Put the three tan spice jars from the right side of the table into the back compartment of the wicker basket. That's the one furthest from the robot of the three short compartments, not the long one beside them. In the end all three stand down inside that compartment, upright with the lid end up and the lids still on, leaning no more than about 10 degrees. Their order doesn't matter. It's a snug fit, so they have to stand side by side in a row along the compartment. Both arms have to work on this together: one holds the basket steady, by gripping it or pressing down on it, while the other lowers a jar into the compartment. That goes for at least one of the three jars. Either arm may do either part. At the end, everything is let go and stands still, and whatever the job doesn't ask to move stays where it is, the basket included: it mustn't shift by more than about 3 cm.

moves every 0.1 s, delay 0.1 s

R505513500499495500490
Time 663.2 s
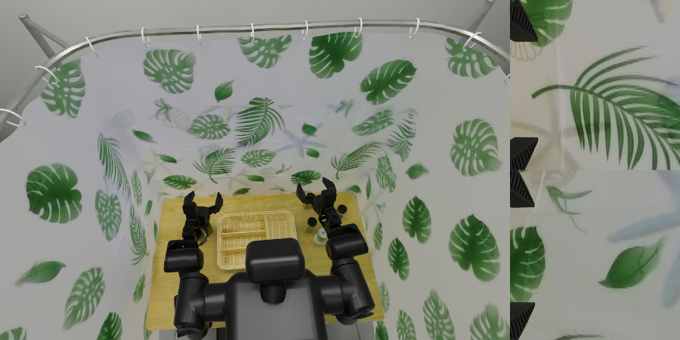C556 R562748404477525594597499524108e587779279 L446756396508529595600499492108e444783268

R510526500497489499490
R521543497494483497477
R524548495493478497481e560476475
R529551491493478496474e559471479
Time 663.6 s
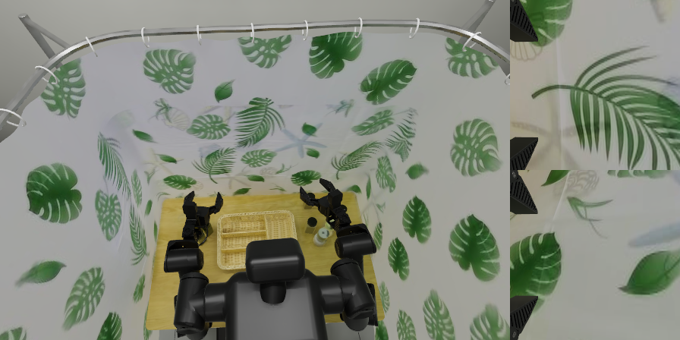C556 R564760403453529584587500549089e599775273 L446756396508529595600499492108e444783268

R529550488493479495481
R522542488494484496480
R518533490496489497487
R509518494498495499493
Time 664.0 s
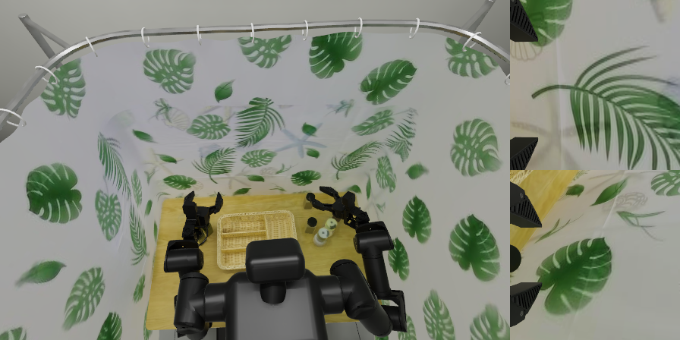C556 R572776399436536567572500569065e614767269 L446756396508529595600499492108e444783268

R506508498
hold
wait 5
R496507506 L508503489500502500495
R492515511 L515507478499504500495
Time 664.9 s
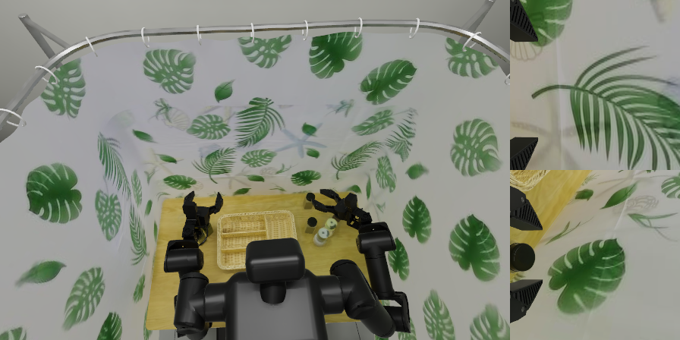C556 R573778399436537567572500569063e615766269 L447756395508529595600499491108e443783266

R490522513 L524512467497513500489
R490523513 L528513462497521501490e465484458
R492520508 L521514461496522502487e456478458
R494516505 L519517460495522503490
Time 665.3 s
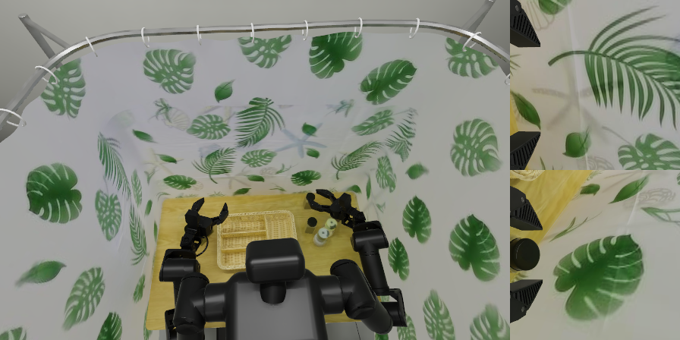C556 R570786403436538567572500569063e614767272 L458760383530531590595499469097e437779253

R498509503500500500472 L519517461496522503487
R499503502500500500472 L521518460496522503491
R499499501500500500478 L520519460496522503487
R499500501500500500491 L520519460496523503491
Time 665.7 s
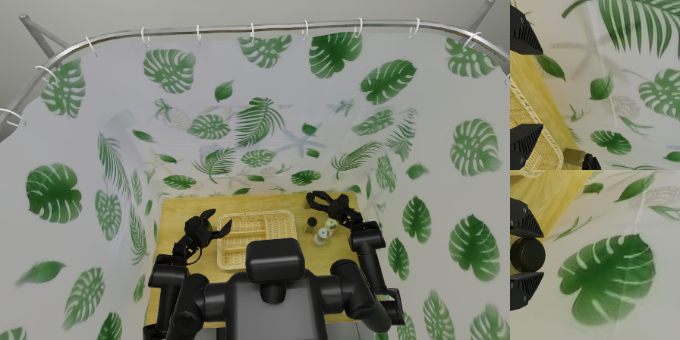C556 R569789404435537567572500570044e613768272 L468765366556537574579500439083e423770241

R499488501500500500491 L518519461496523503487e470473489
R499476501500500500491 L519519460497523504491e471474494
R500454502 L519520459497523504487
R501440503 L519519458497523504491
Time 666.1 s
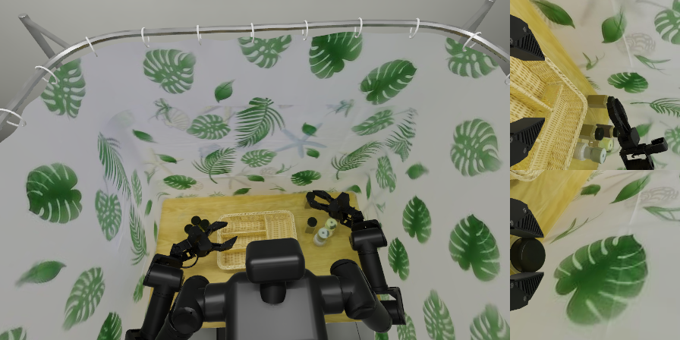C556 R569783403435539566572503569044e614767274 L478773348578543546551501414069e411759238

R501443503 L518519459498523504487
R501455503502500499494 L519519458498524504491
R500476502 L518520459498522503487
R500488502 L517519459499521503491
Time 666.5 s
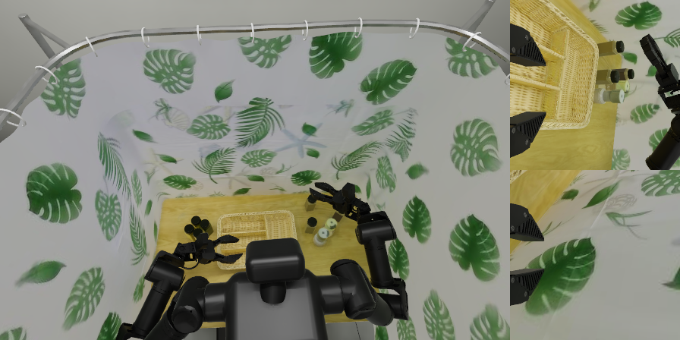C556 R569766403435538566572501570036e617765278 L485779333585548521523501403057e404753240

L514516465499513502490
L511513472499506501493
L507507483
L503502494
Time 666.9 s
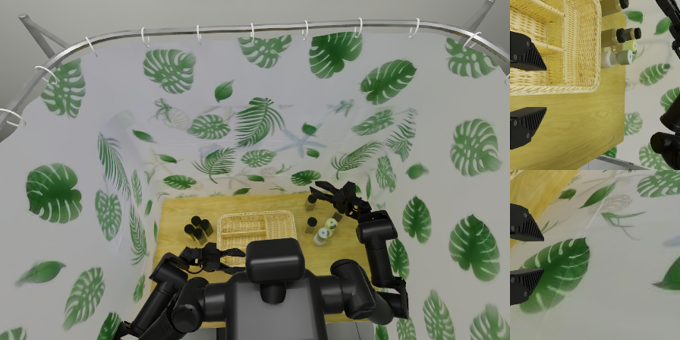C556 R569765404435538566572500570035e618765279 L491785321586550506507500400046e401750240

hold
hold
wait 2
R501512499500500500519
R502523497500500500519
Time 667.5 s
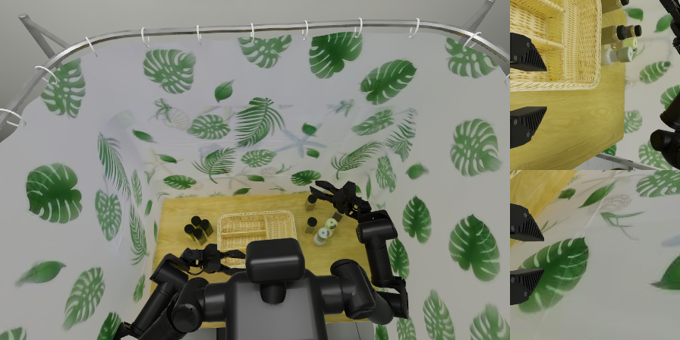C556 R569764404436537567572499570037e617765279 L491785320586550506507500400045e401750239

R502542493498500501523
R502550492498500501514
R501550493498500500508
R499543495
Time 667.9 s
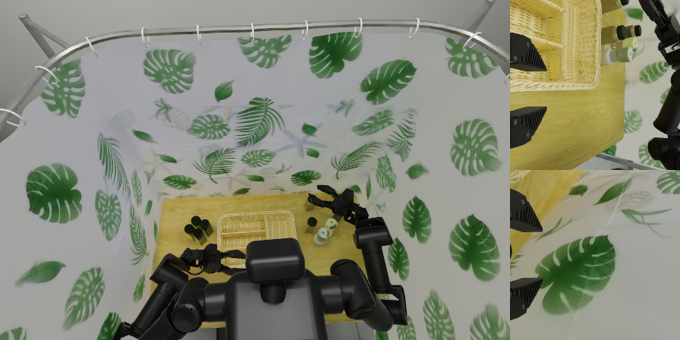C556 R571780403436537568572499569061e615767273 L491785320586550506507500400045e401750239

R498532497
R498525497
R498514498499500501473
R498508498499500501473
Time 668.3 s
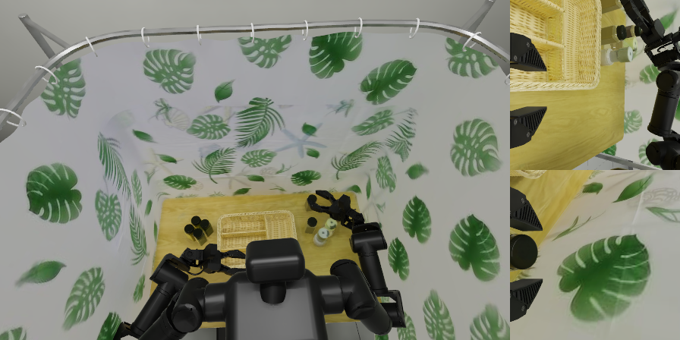C556 R571788402436537567572499569059e613768271 L491785320586550506507500400045e401750239

R499503498499499500479
R500503498499499500492
R500503498499500500492
R500503499499500500492
